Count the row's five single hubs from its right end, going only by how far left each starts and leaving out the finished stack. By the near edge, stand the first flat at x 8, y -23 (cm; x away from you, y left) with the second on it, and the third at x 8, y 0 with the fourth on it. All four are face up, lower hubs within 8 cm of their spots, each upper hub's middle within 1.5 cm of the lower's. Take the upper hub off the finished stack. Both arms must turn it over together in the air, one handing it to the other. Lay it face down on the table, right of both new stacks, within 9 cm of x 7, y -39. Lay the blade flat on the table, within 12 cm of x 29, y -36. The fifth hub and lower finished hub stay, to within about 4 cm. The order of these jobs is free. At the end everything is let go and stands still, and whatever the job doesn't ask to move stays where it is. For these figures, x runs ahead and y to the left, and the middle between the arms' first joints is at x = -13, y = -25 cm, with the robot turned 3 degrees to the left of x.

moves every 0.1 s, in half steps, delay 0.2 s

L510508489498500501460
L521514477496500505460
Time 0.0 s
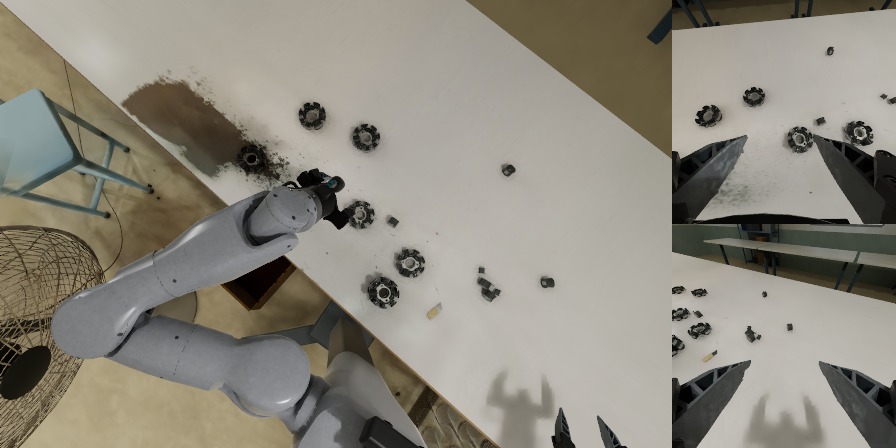C583 R636698170518560578598498479079e561667076 L506698292542582538565502424079e412641229

L546528446493502507471
L565540427489502509490
L580550410486504511500
L587554403486504511500
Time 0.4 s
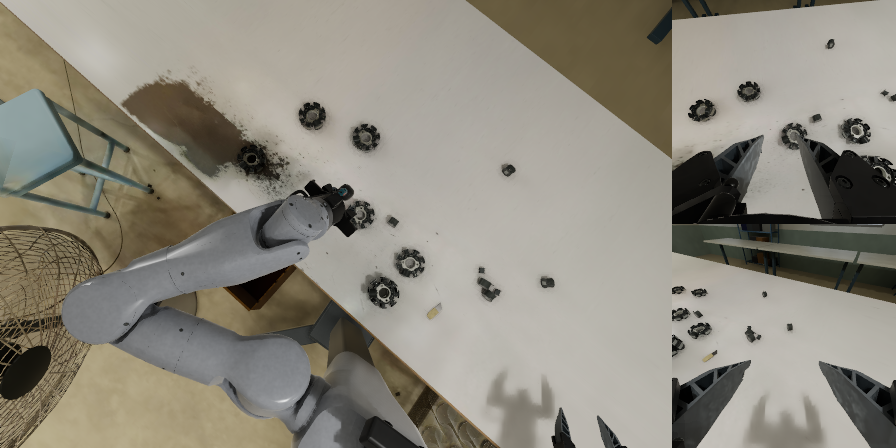C583 R636698170518560578598498479079e561667076 L511702285537585536567503425038e415645236

L593554397485506510500
L594554394483506511500
L592552395484504513500
L590552399484504513500
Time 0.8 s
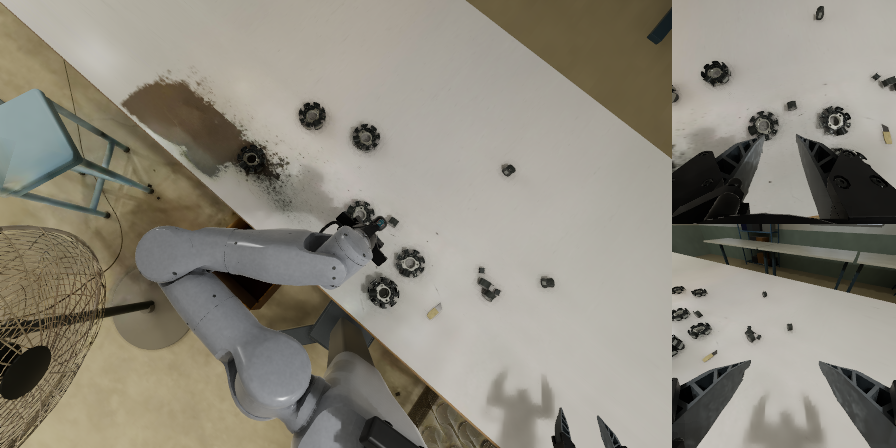C583 R636698170518560578598498479079e561667076 L526713268528592528567503426037e431663255

L585550410488504515500
L582552409489504516500
L580552410489504516500
L581554407486504516500
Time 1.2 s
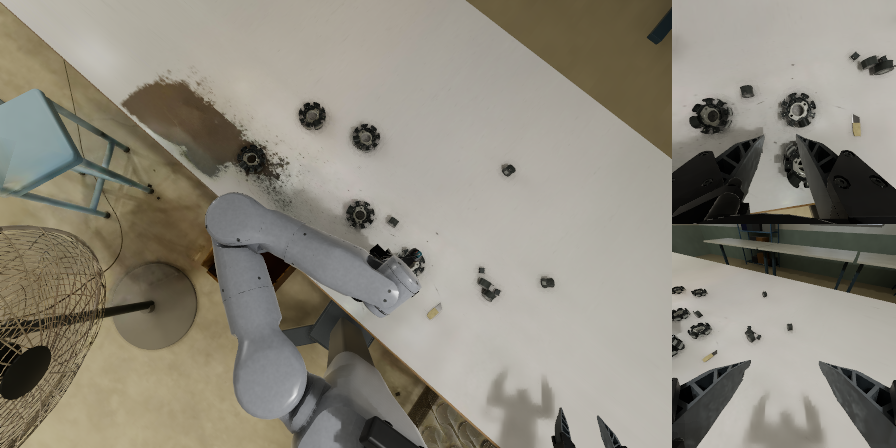C583 R636698170518560578598498479079e561667076 L543724248519597517567500426037e460667269

L581554407485502514500
L580556406486500516500e641500475
L573552410488500515500e631490468
L570546424491502513500
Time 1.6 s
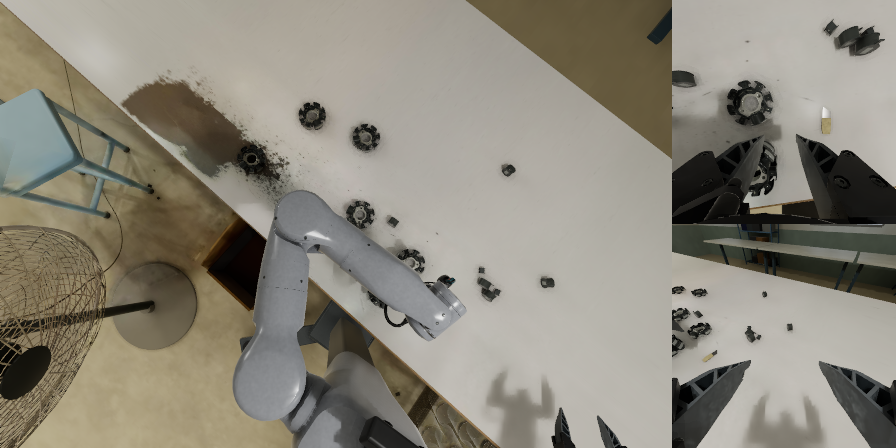C583 R636698170518560578598498479079e561667076 L559735229509599507567499426037e489669270

L551534443492502510500
L533524459494500506500e555490474
L514512481e528480489
L504502500
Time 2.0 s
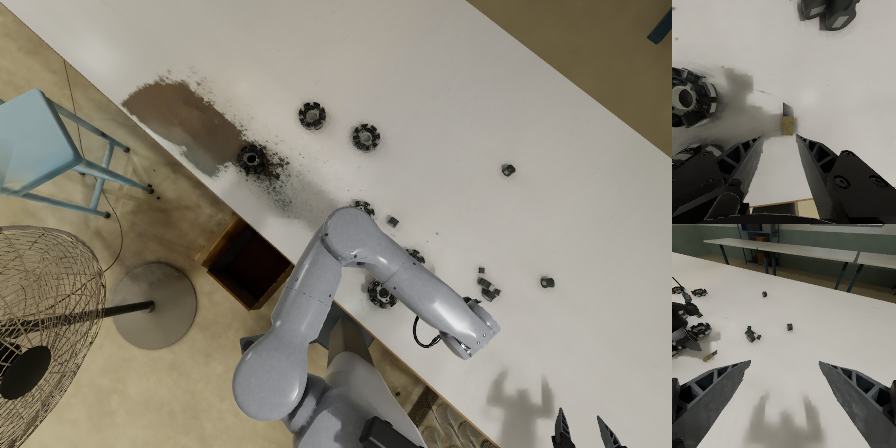C583 R636698170518560578598498479079e561667076 L572744214500600499567499426037e509669263

hold
hold
L502516503
L506530506
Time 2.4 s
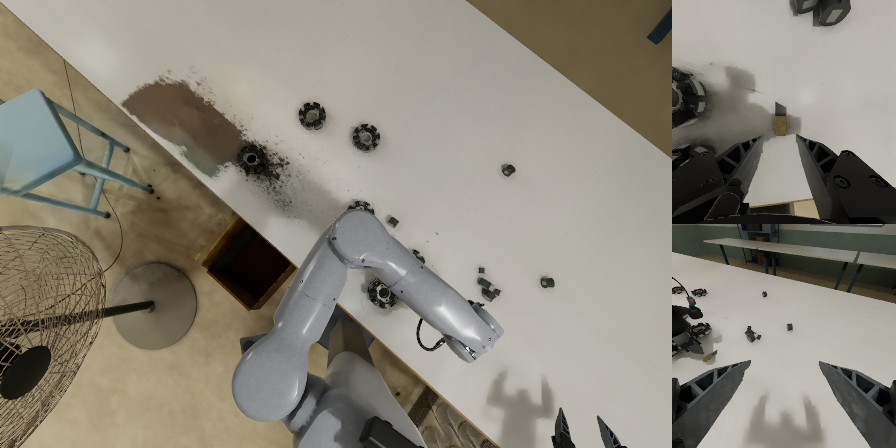C583 R636698170518560578598498479079e561667076 L573744214500600500567500425037e511667262

L503540505
L501540502e508502495
L499536498e508500495
L499530503
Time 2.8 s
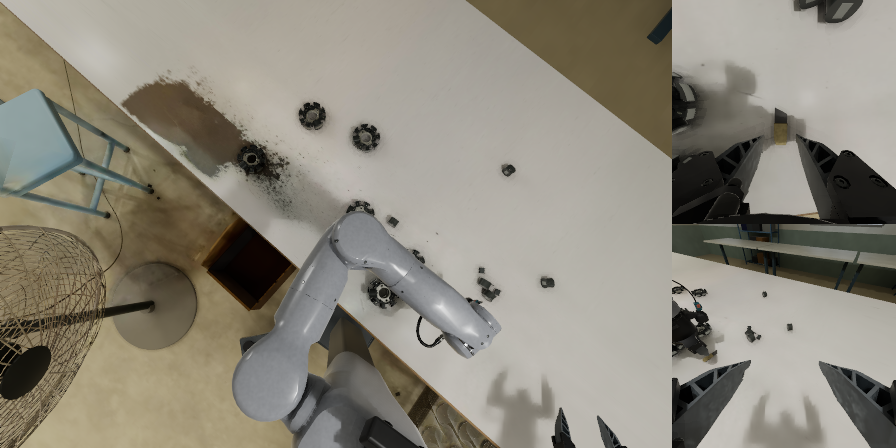C583 R636698170518560578598498479079e561667076 L574750215501600500567499426037e512669261

L500518500
L497508499
L500500500500500500463
L500500500500500500463
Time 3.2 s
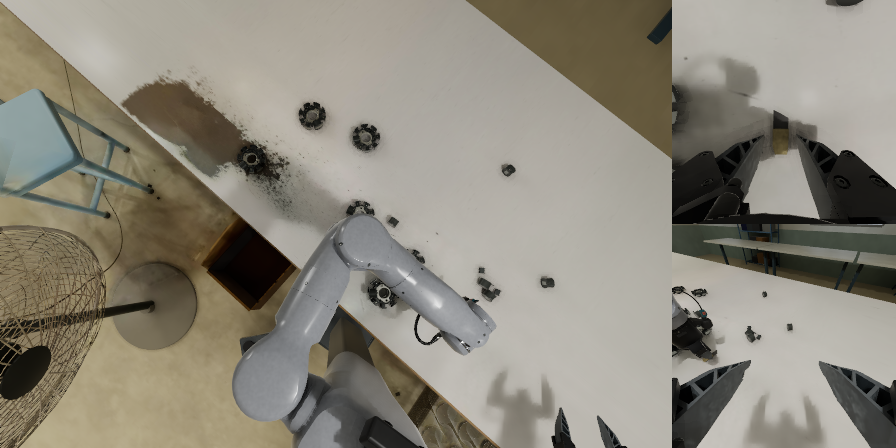C583 R636698170518560578598498479079e561667076 L574754215500600500567500426037e513670261

L500500500500500500477
L499502498500500500490
hold
hold
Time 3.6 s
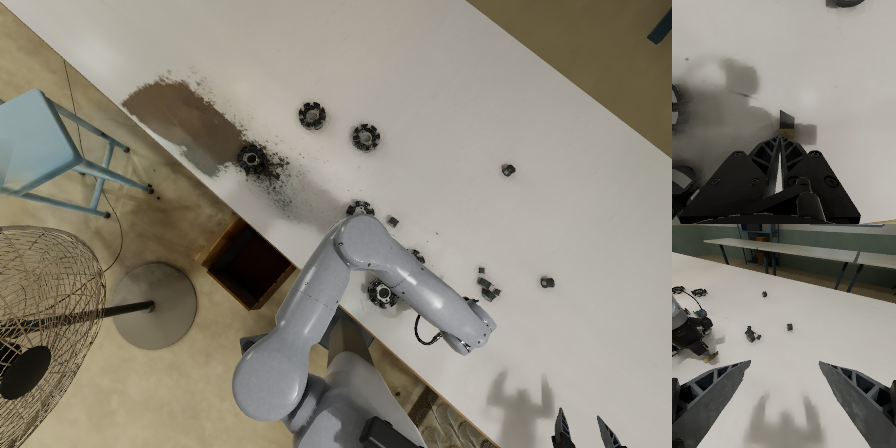C583 R636698170518560578598498479079e561667076 L574754215500600500567500426000e513669261

L499496498500500500538
L499492498500500500538
L503488493500500500528
L510484486500500500509
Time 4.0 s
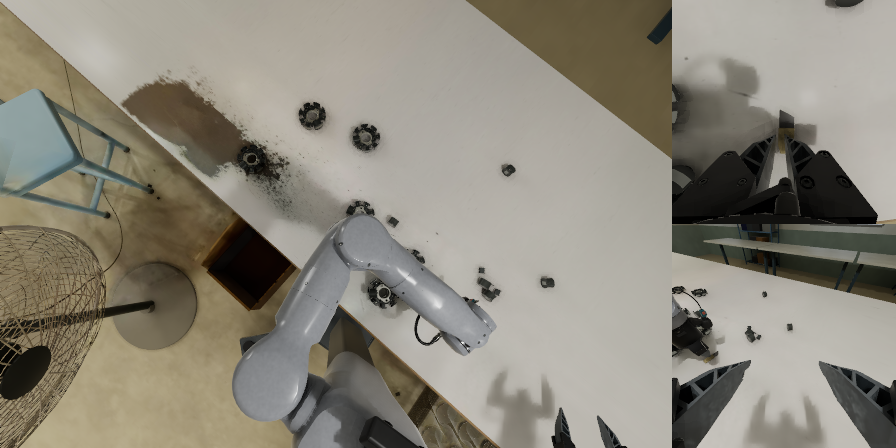C583 R636698170518560578598498479079e561667076 L573754215500600500567500426029e513669260

L510488489
L505494497
hold
hold
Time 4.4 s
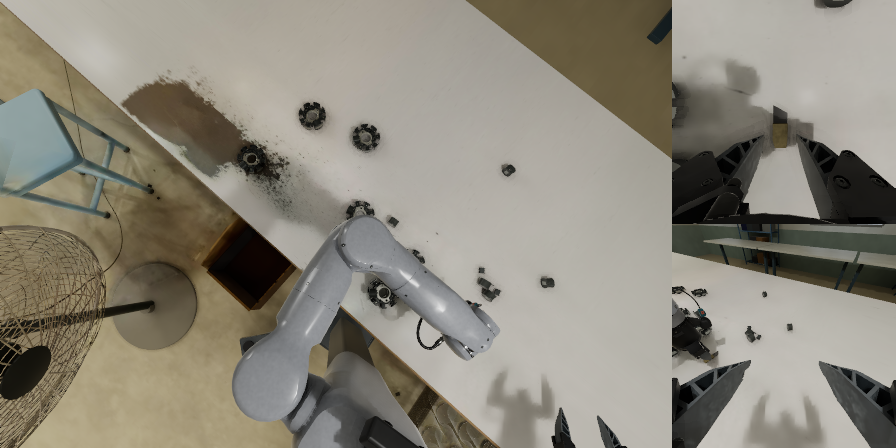C583 R636698170518560578598498479079e561667076 L574752213500600500567500426038e514669260

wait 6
L501506502
L501514502
L499520503
L498520501
L500514500
L500506500
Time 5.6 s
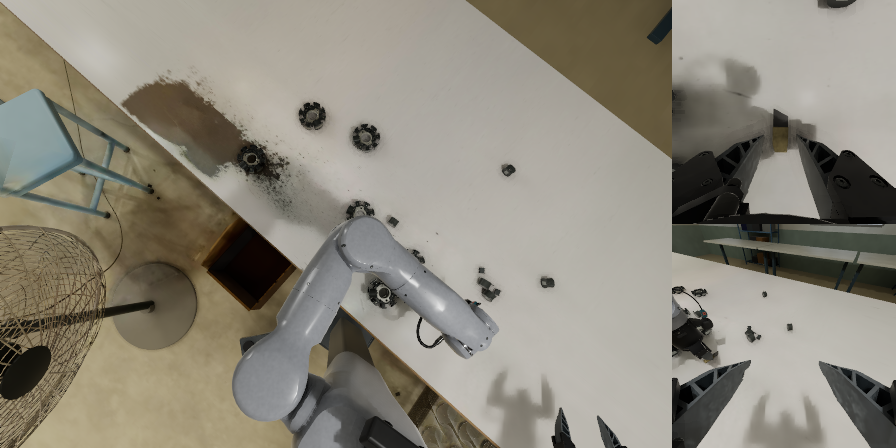C583 R636698170518560578598498479079e561667076 L575754213500600500567500426038e514670260

L500504500500502500463
L500502500500502500463
L498502501500500500476
L498502501500500500483
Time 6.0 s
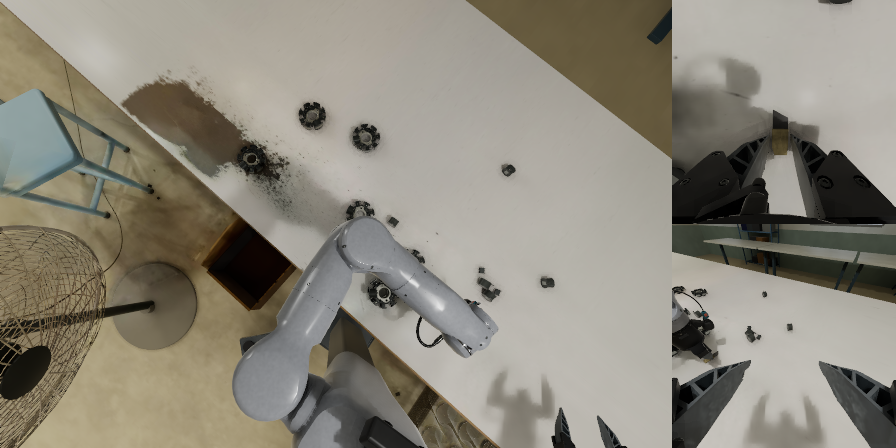C583 R636698170518560578598498479079e561667076 L575755213500600500567500425018e514670260

L498502501500500500483
L499502498500500500483
L500502500
L500482500
L498462501
L516444521
L530440543
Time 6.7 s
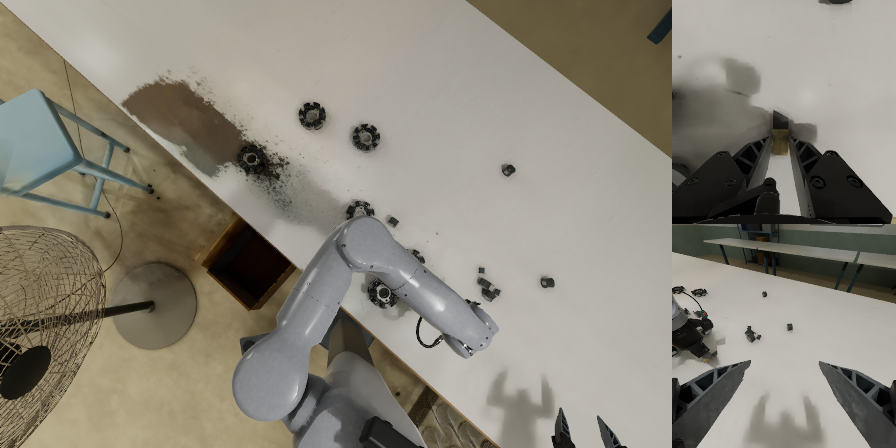C583 R636698170518560578598498479079e561667076 L574753213500600500567500426018e514669260

L554464577
L567490600
L553504582
L537502554
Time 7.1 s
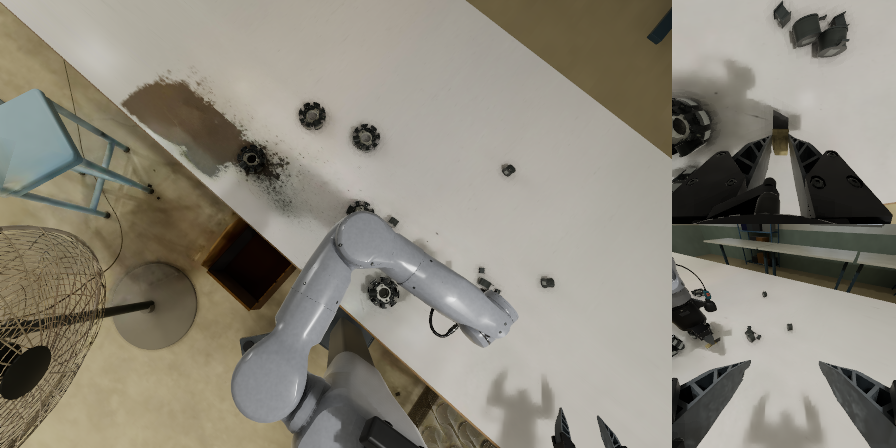C583 R636698170518560578598498479079e561667076 L582744224500600500566500425018e514664261

L520502523
L507500507
hold
hold
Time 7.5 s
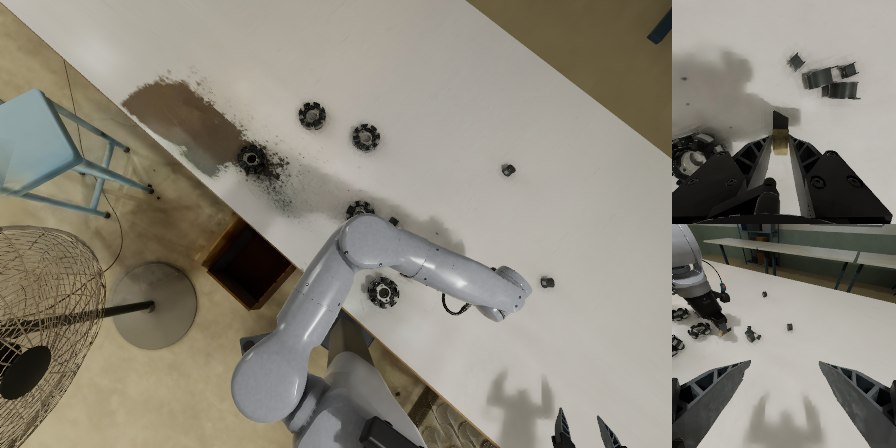C583 R636698170518560578598498479079e561667076 L588744234500600500567500426018e516664260

L506514506
L509528511
L505540511
L502544506
L498540501
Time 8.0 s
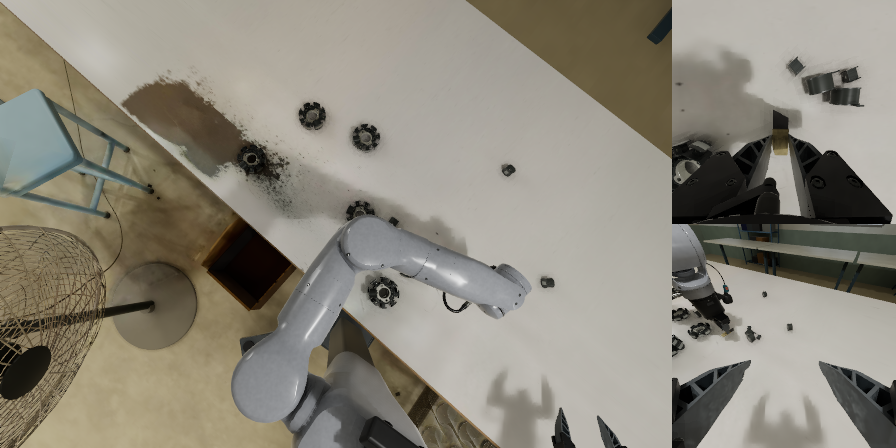C583 R636698170518560578598498479079e561667076 L589747235501600500567499426018e516665259

L497536499
L497522499
L497510499
hold
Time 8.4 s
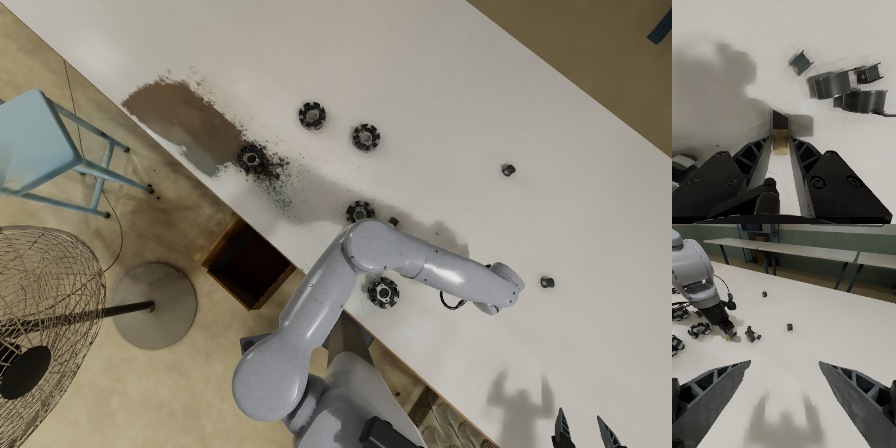C583 R636698170518560578598498479079e561667076 L590754236501600500567499426018e517668258

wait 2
L500502500501500502515
L500502500501500502515
L499482498500500500512
L497466499
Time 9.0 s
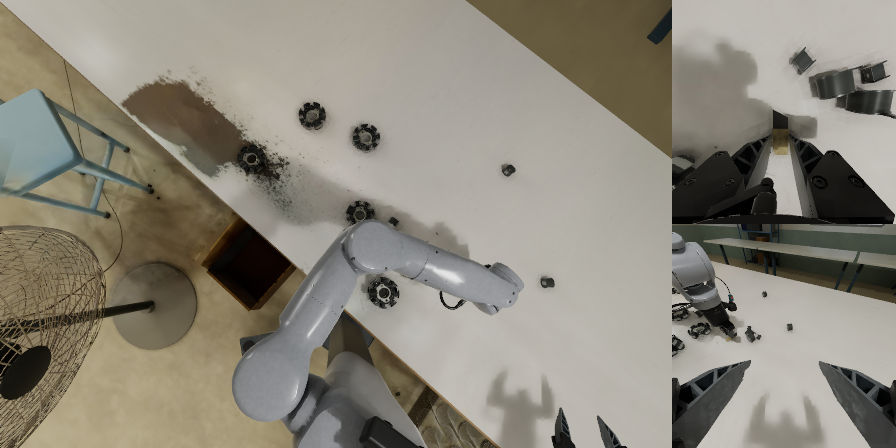C583 R636698170518560578598498479079e561667076 L590755236500600500567500426025e517668258

L498430501
L496408500
L471422495504500495500
L440448489505500492500
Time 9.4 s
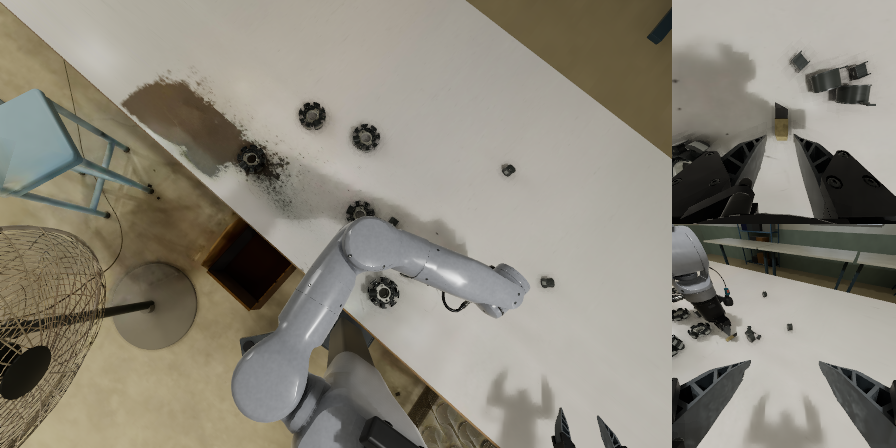C583 R636698170518560578598498479079e561667076 L588746235499600500567500426032e515665260

L401472476506502491513
L380482473510502489513
L367488467509502492507
L364490466509502492500e409468528
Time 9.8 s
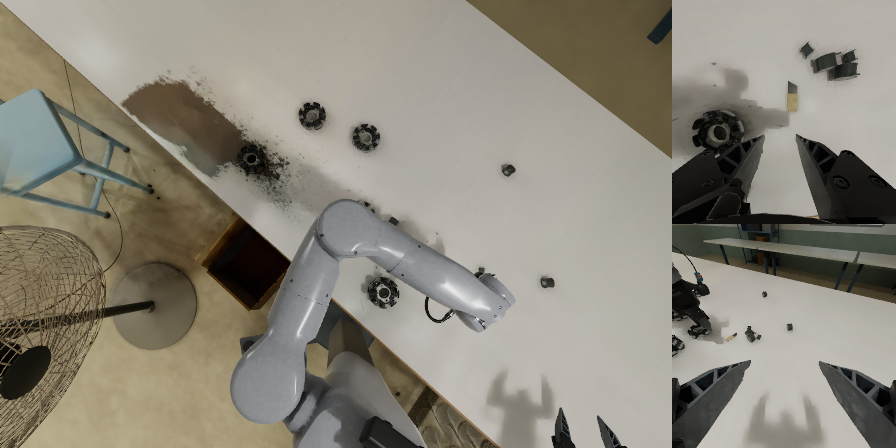C583 R636698170518560578598498479079e561667076 L575736231505600504567500426040e504659267

L372490468508502490500e416462521
L378490474509502492500
L412494481506500494500
L443496485
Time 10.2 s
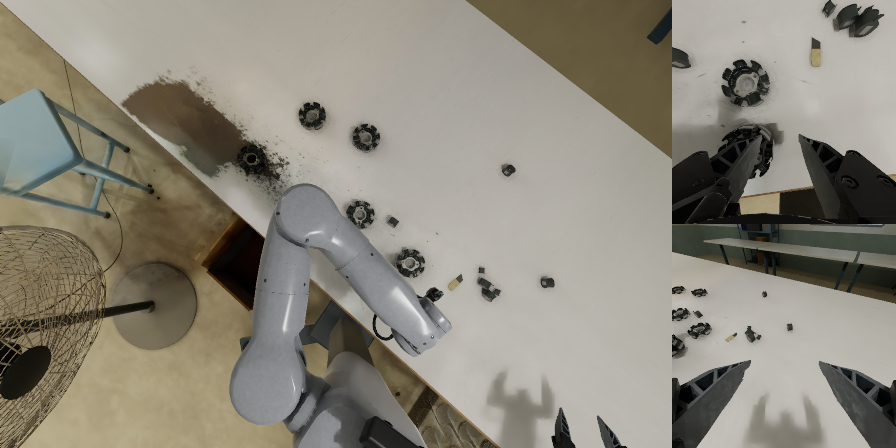C583 R636698170518560578598498479079e561667076 L549734225512599511567500426044e487654272

L472498494e490474499
L490498499e502474499
L499498506
hold
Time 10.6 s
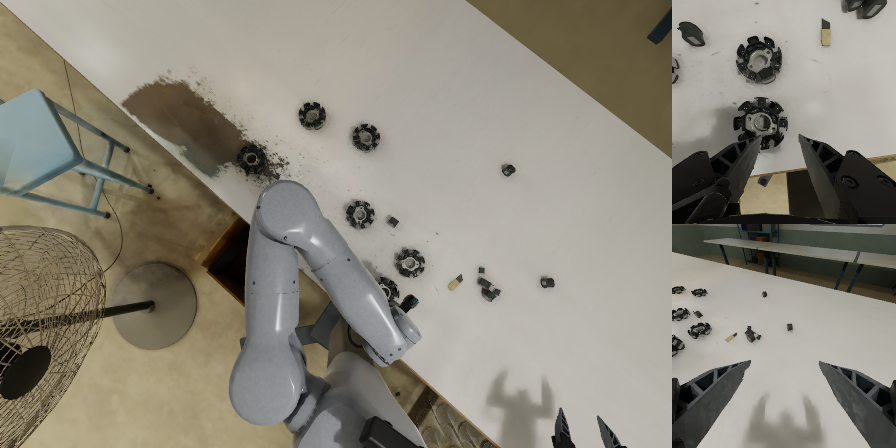C583 R636698170518560578598498479079e561667076 L539734222514598512567499426044e480652273

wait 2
L508512509
L516524518
L515542519
L509552513e521504499
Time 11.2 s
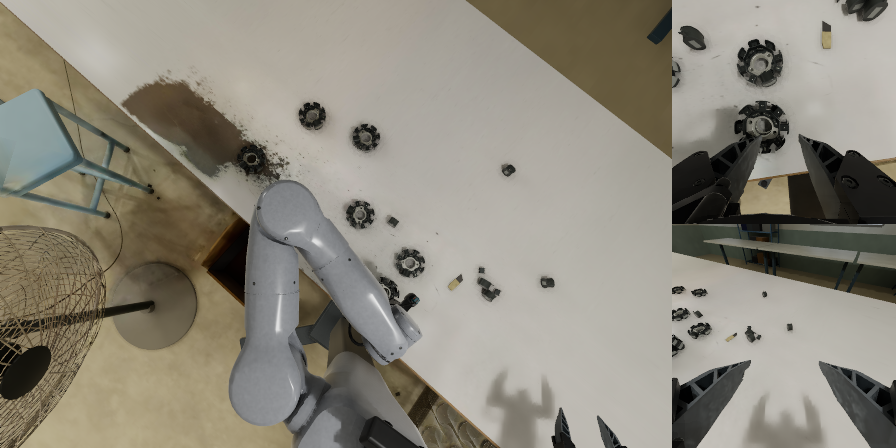C583 R636698170518560578598498479079e561667076 L540735224515598512567499425044e481650273

L500550504e522500498
L499540506
L498522501
L497510499
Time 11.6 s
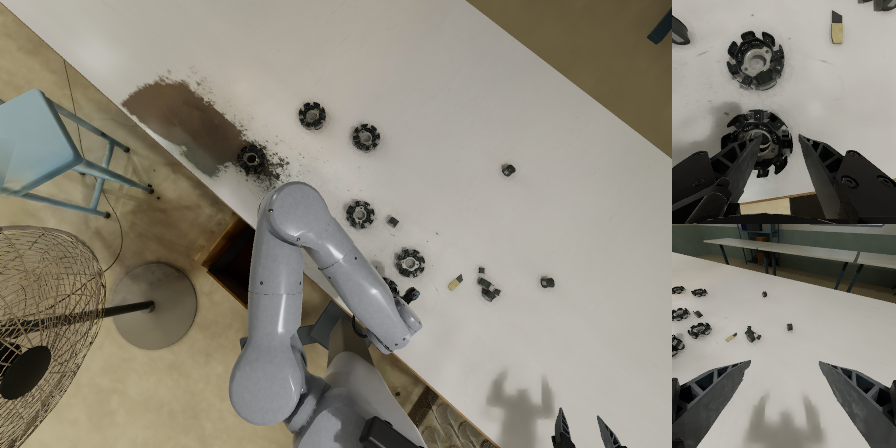C583 R636698170518560578598498479079e561667076 L542744226515598512567499425044e483652272

L500502500502500499460
L500500500502500499460
L499500498500500500470
L499500498498500501474
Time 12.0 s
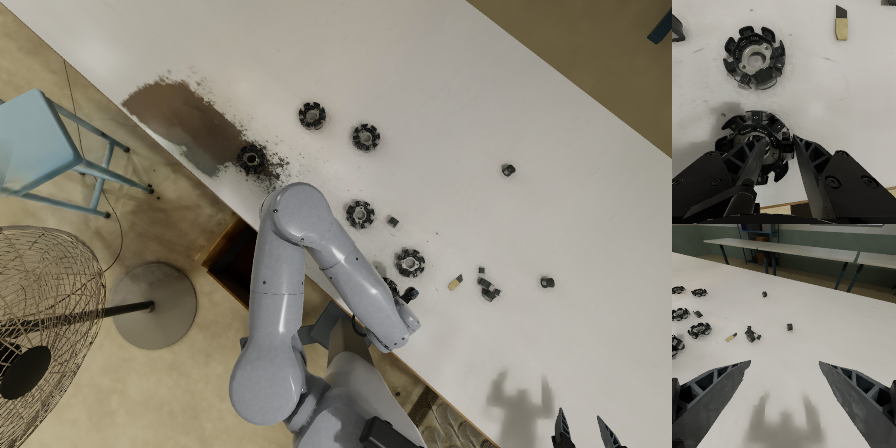C583 R636698170518560578598498479079e561667076 L542746226515598513567500426027e484653272

L499500498498500501474
L500500500500500500474
hold
hold
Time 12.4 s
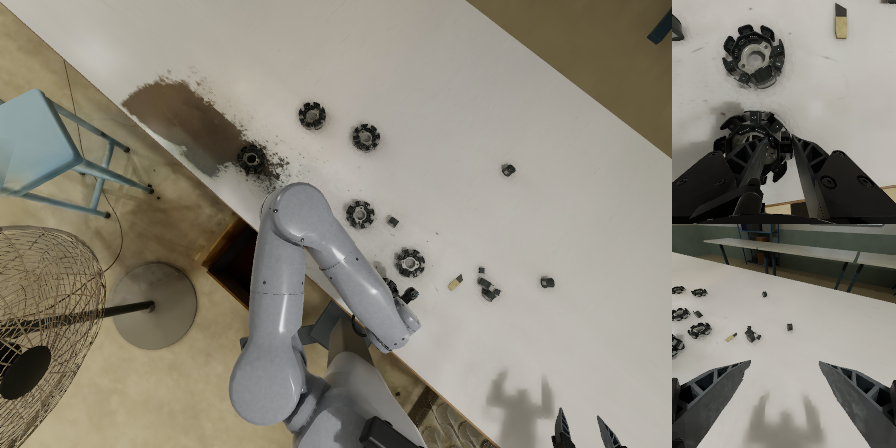C583 R636698170518560578598498479079e562667076 L542746226514598513567500425027e484653272

R490504507501498509460 L498484501
R481510515500498519460 L498468501
R458520532502494539474 L507434500498500497490
R443528544503490553494 L514412500495500492490
R433534551504488562500 L536418501482498476490
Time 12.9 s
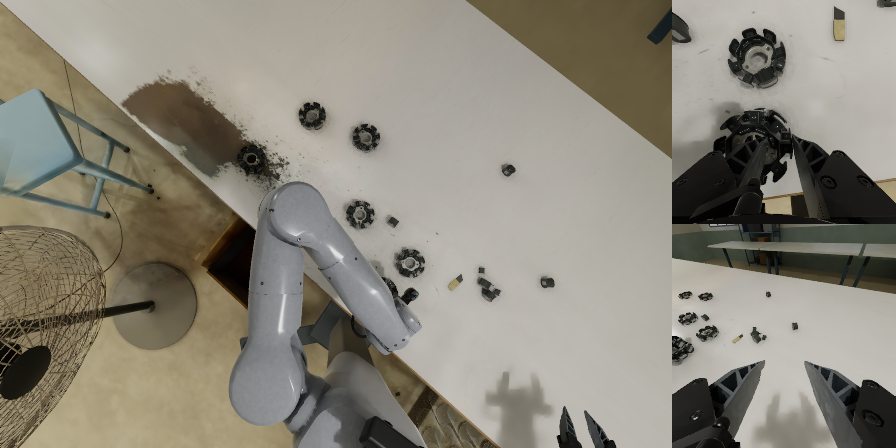C583 R633699172511561579597509480042e564667076 L541742225513598512567500425027e482651272

R428534554505488566500 L550436496471494462490
R427534557503488567500e576478518 L556450495461490454490
R430534557502488565500e582470523 L561456491454492451490
R427542552500486567500 L559460493451490450490
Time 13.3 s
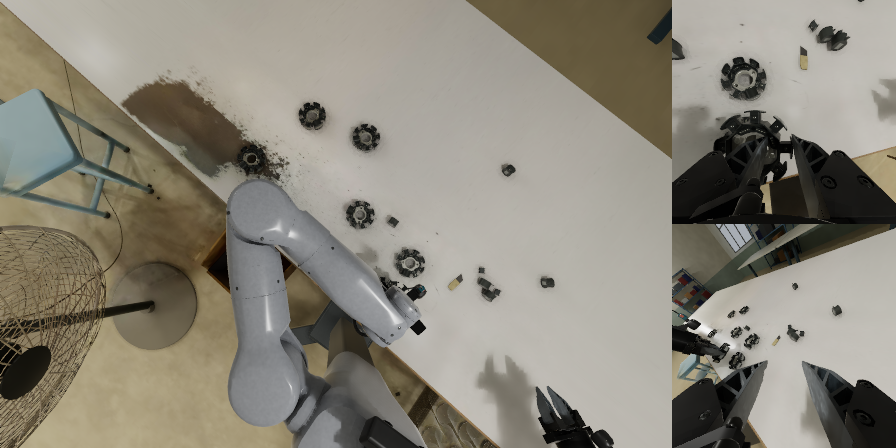C583 R619705183478555581584552488039e576666078 L549727223533594496565474428027e467648272

R425542550501486568500 L560462497451488450490
R427538552501488568500 L557464496452490452490
R426536555502488565500e609476573 L560466497452490452490
R428534551502486563500e618470595 L561468494451490450490e492558491
